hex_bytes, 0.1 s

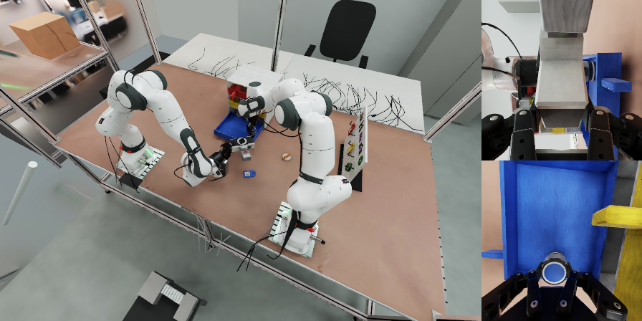R 78 1000 988, 0 100 -1, 43 1 90, 57. L -45 937 795, 66 3 75, -3 100 -2, 43. Camera 1069, 0 81 59, 100 0 0

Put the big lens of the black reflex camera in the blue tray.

7FF8057FD800800800CCB800800800800800800F74
